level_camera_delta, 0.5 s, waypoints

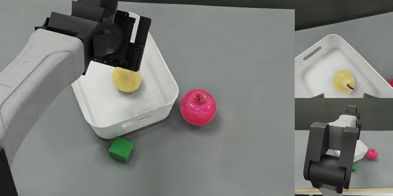R -60 569 427, 21 74 64, 95 0 -31, 74. Camera 717, 0 86 50, 100 0 0

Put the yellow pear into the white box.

done
